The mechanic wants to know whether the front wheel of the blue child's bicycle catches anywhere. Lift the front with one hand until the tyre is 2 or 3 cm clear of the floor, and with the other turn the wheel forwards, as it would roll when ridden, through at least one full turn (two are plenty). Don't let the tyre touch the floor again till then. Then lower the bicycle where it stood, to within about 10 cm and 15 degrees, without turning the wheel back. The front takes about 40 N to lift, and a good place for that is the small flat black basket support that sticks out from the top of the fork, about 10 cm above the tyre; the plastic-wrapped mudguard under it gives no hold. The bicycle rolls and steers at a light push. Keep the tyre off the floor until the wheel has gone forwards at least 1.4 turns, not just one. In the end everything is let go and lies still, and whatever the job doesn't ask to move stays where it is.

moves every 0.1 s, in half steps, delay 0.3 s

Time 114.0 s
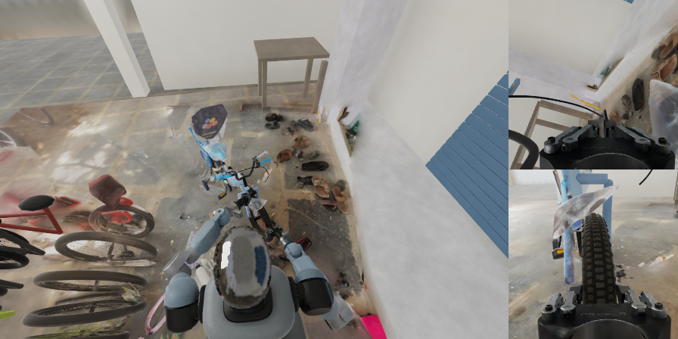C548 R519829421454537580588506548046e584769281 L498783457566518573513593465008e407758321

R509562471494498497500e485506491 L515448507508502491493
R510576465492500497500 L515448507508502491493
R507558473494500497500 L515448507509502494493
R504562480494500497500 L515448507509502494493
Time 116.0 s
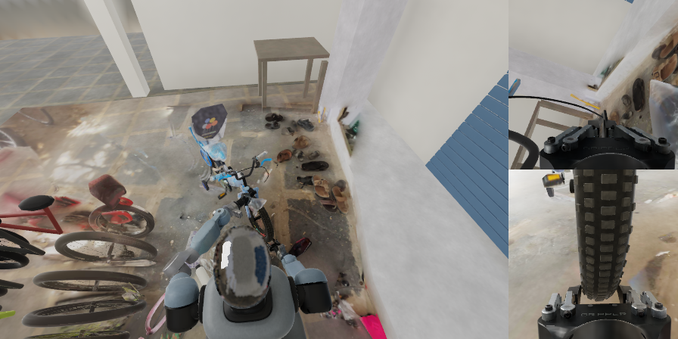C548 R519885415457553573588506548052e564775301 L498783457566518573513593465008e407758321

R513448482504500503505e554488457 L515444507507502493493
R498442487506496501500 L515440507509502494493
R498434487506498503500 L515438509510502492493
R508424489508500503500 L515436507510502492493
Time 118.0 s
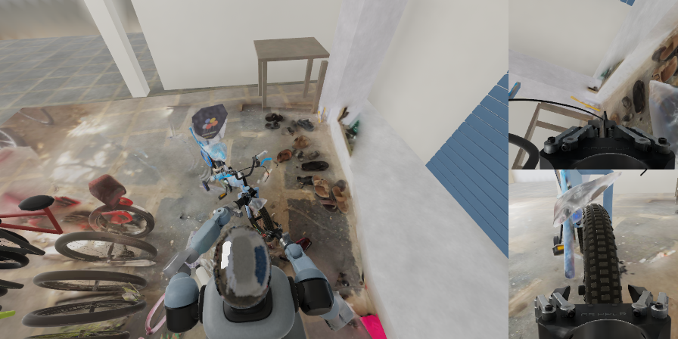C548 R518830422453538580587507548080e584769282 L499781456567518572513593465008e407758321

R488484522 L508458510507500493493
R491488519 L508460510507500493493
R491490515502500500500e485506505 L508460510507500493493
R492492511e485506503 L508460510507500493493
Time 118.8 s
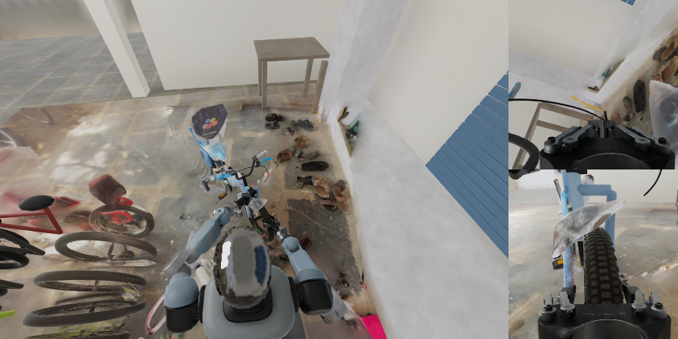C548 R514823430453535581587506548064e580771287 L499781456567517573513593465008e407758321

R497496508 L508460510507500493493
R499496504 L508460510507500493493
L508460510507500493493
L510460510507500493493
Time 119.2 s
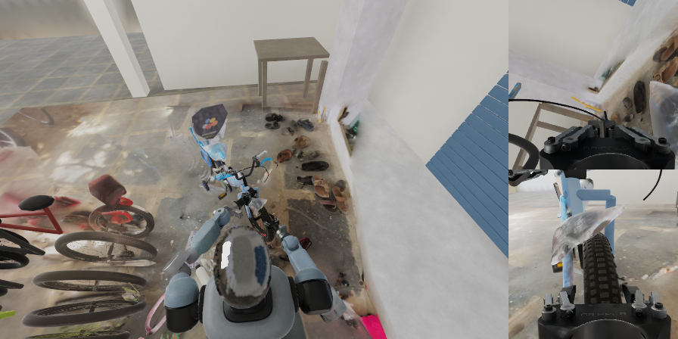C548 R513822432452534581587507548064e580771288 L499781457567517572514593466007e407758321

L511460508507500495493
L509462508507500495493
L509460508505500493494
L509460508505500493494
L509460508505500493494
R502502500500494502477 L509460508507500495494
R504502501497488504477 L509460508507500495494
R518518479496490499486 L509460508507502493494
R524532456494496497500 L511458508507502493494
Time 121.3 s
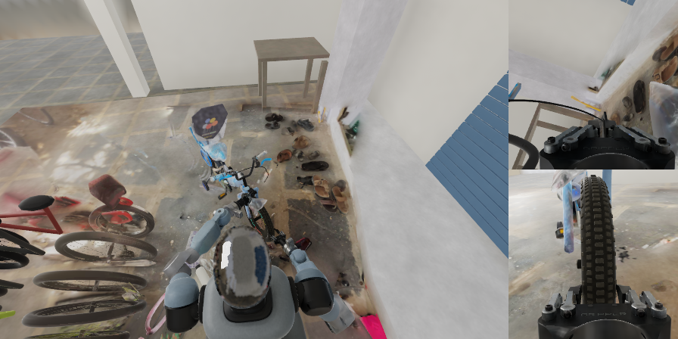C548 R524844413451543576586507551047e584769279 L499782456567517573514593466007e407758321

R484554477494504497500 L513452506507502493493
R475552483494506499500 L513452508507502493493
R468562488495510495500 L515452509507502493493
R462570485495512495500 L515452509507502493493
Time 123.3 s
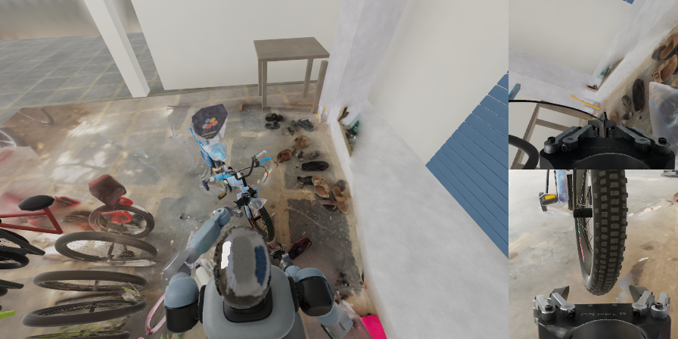C548 R526864396464551578592504539082e582768272 L499782456566518573513593465008e407758321

R504476487 L510444510509502494493
R504480491 L510446510509502494493
R504482491 L510448510509502494493
R506484491 L510450510507502493493
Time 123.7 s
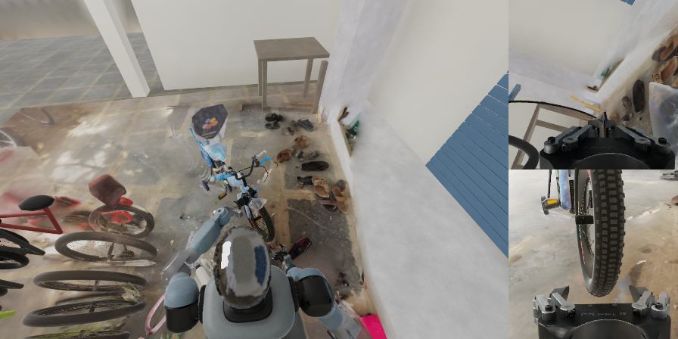C548 R527858392464550579592504540082e586765267 L499781456566518573513593465008e407758321

R503486492 L510452512507500493493
R503490494 L510452512507500493493
R503494496 L510452512507500493493
R503494496 L510456512509502494493
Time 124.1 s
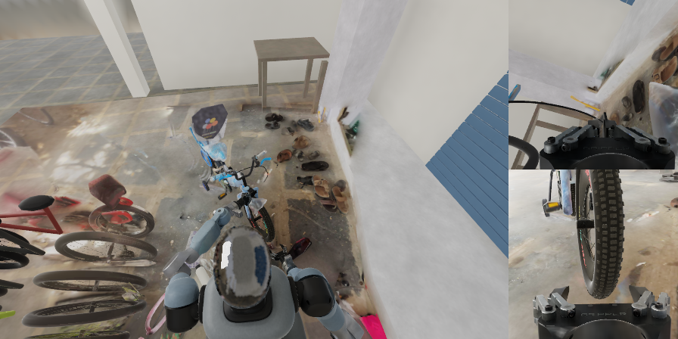C548 R528854391464550579592504540082e588763265 L499781456566518573513593465008e407758321

R503492494 L510458512509502494493
R503490494 L508460512507500493493
R503494496 L508460512507500493493
R502496498e496500491 L510458512507500493493
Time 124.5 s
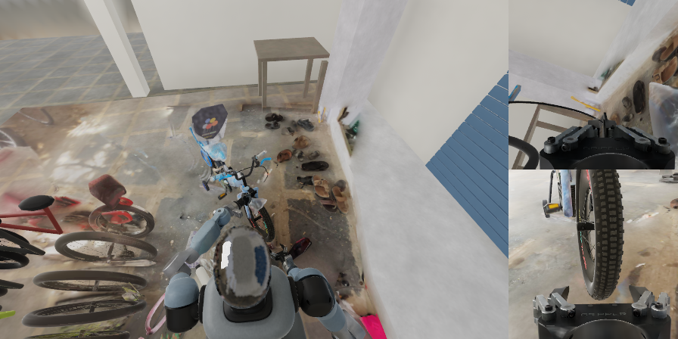C548 R528852390464550579592504540082e589763264 L499781456567517572513593465008e407758321

Re493502493 L510458512507500493493
L508458510507500493493
L508458510507500493493
L508458510507500493493
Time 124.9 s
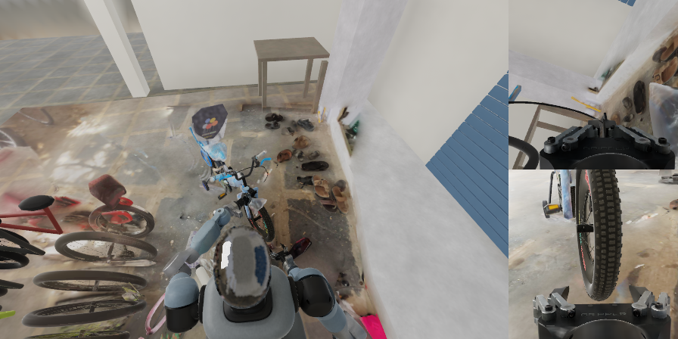C548 R529851390464550579592504539082e590762263 L499782456567517572513593466007e407758321

L508458510507500493493
L508458510507500493493
L508458510507500493493
L514472502509500496493
L521486498511500498493
L526498490509500497494
L526502488509502497494
L518498493507502497494
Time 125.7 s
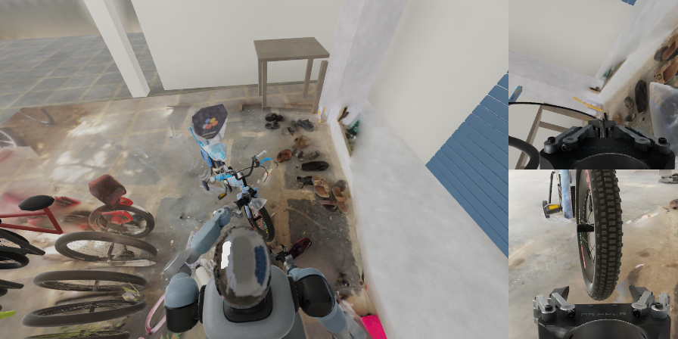C548 R529851390464550579592504539082e589762262 L500782456566516573513594467007e407758321

L511496498502500498494
L504498503
L500508502500498500493
L496522497495500503493
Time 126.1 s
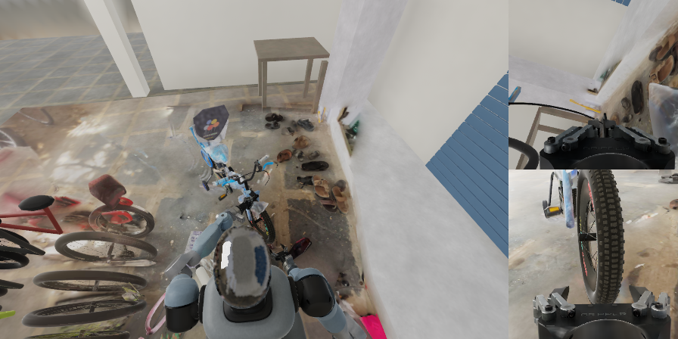C548 R529851390464550579592504539082e589762262 L503788453567516572511594469007e409760319

L495536495493500505494
L493542493493500505524
L491548492493498507524
L492552490491498506540
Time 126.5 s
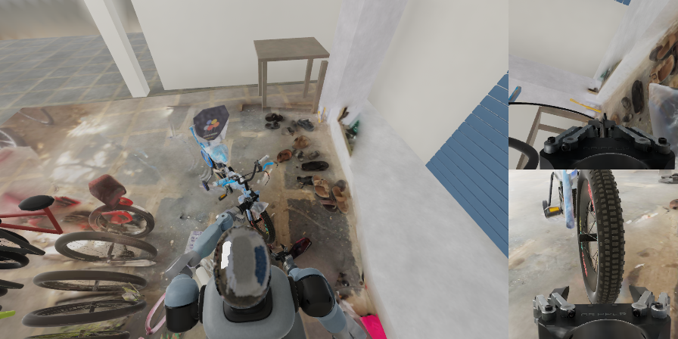C548 R529851390464550579592504539082e589762262 L503788453567516573511594469007e409760319

L497562483490500508537
L480556466490502508529
L465550447491502506514
L448546436489500506500
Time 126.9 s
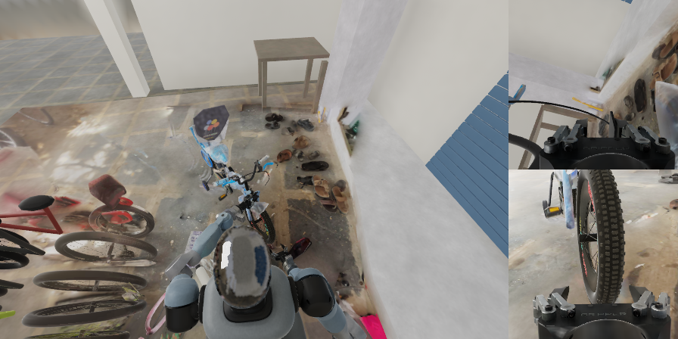C548 R529851390464550579592504539082e589762262 L502787454566516574512595470043e408760319

L450542430489500506500
L457538435491500506500
L458538440490500508500
L462538442491502506500
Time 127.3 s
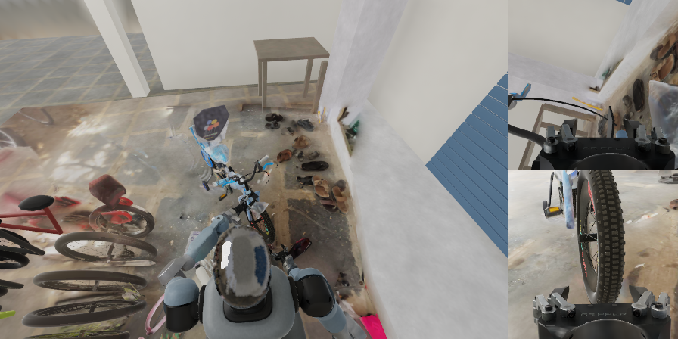C548 R529851390464550579592504539082e589762262 L496784447566516573512594469063e401759313

L462538451491502506500
L469544456491500506500
L478546466491500506500e488502467
L474542461489500506500e484500463
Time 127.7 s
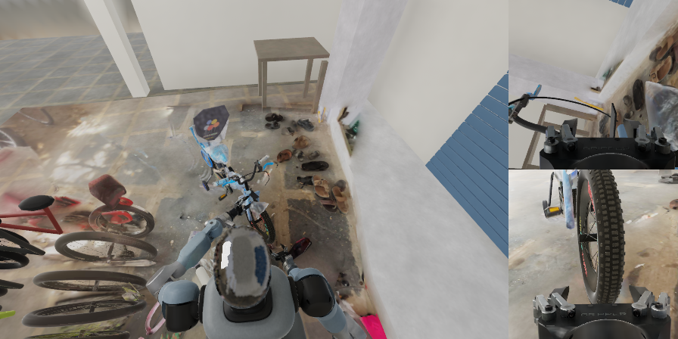C548 R529851390464550579592504539082e589762262 L488780438566516573511595470063e393757305

L465532455489500506500
L472540464491500506500
L487552479491500506500
L495560485489500506500
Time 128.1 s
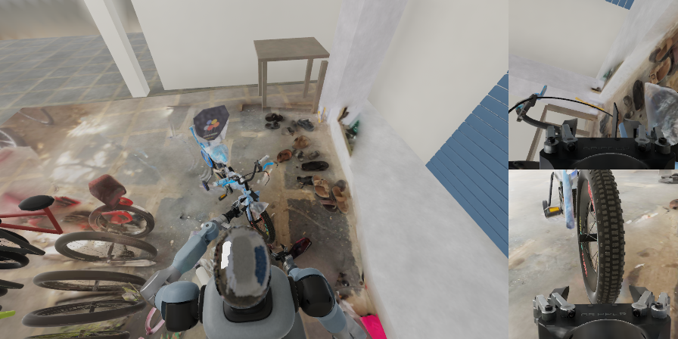C548 R529851390464550579592504539082e589762262 L484777432566516573511595470063e389756299

L494560487489500506500
L494560487489500506500
L492560486489500506500
L492560486489500506500
L492560486490500508500
L492560486490500508500
L492560486489500506500
L492562486489500506500
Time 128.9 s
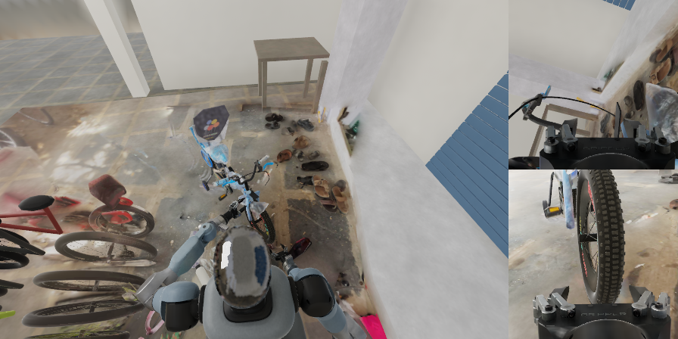C548 R529851390464550579592504539082e589762262 L483775431566515573512595470063e386755297

L492562486489500506500
L492562488491500506500
L492562488491500506500
L492562486488500508500
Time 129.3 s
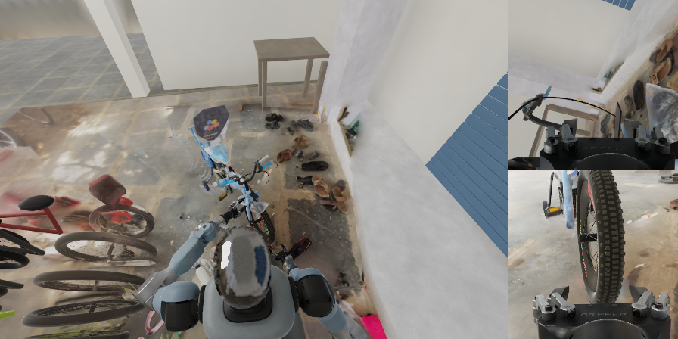C548 R529851390464550579592504539082e589762262 L483775430566515573512595470063e386755297

L494562487488500508500
L492558486489500506500
L492558488489500506500
L492560486491500506500
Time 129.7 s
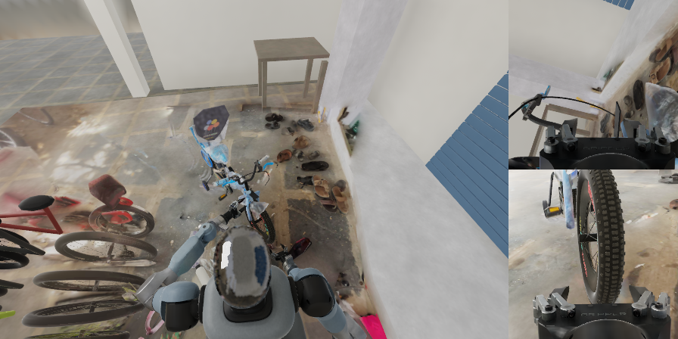C548 R529851390464550579592504539082e589762262 L483775430566516573511595470063e386755297

L492560488491500506500
L492560486489500506500
L492562486489500506500
L492562486491500506500
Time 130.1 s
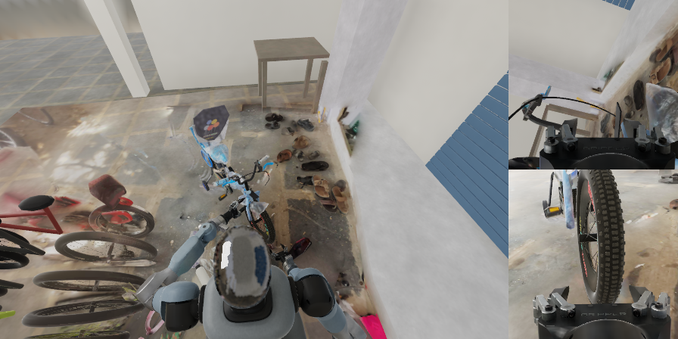C548 R529851390464550579592504539082e589762262 L483775431566515573511595470063e386755297

L492560488491500506500
L492562486488500508500
L492562486488500508500
L492560488489500506500
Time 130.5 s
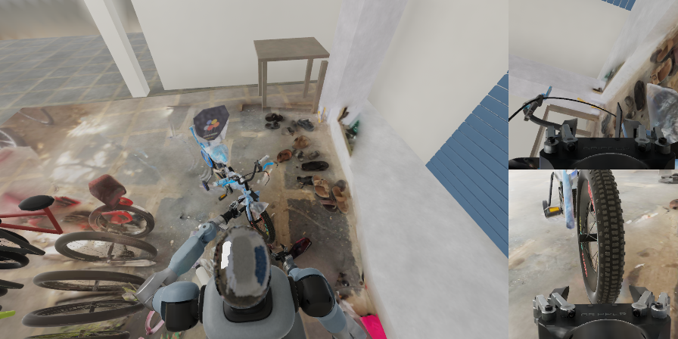C548 R529851390464550579592504539082e589762262 L483775431567515573512595470063e386755297

L492560488489500506500
L492560488491500506500
L492560488491500506500
L492562488489500506500
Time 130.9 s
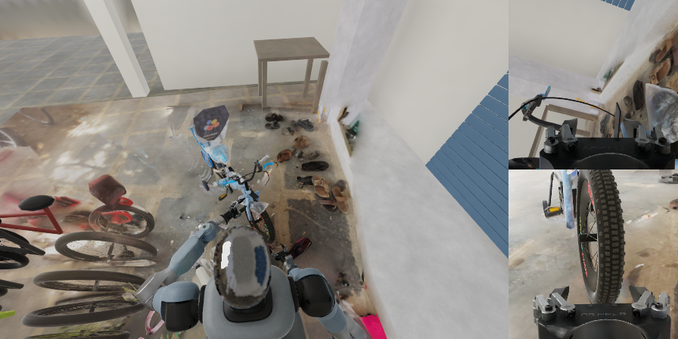C548 R529851390464550579592504539082e589762262 L483775430567516573511595470063e386755297

L492562486489500506500
L492560486488500508500
L492560486488500508500
L492558488491500506500
L492560488491498506500
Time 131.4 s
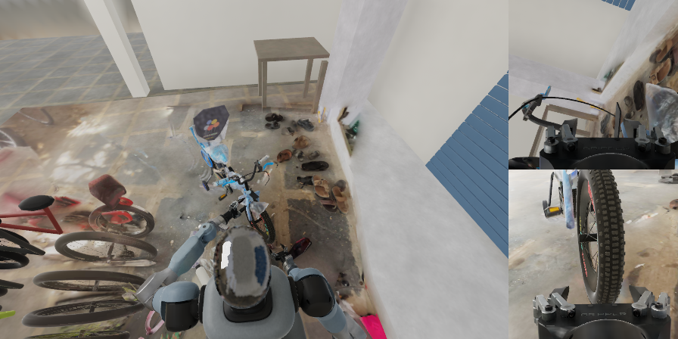C548 R529851390464550579592504539082e589762262 L483775430567516573511595470063e386755297

L492560488491498506500
L494560487489500506500
L494560487489500506500
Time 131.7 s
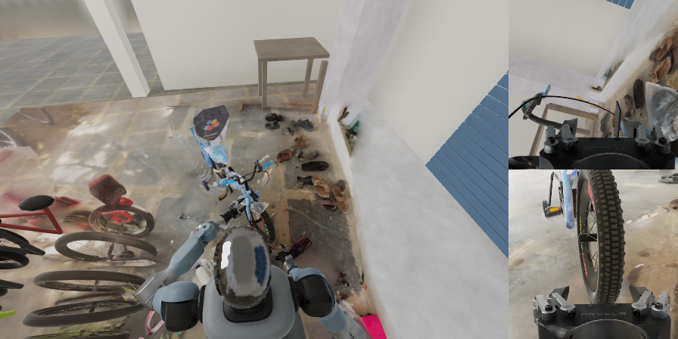C548 R529851390464550579592504539082e589762262 L482775431566516574511595470063e386755297

done
